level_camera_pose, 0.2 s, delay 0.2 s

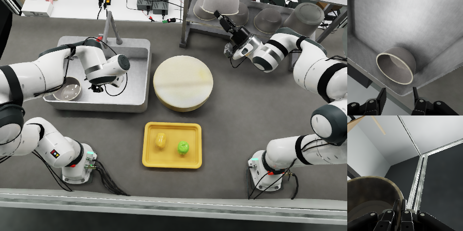R 199 696 736, -77 -40 50, -26 -52 -82, 9. L -439 997 554, -69 72 10, 36 46 -81, 46. Camera 1220, 1 94 35, 100 -1 0
R550674434423460550474448418009 L390749389431572510536546419046

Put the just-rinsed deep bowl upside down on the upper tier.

R565667436431452553458467416000 L381755389448585505559540430046
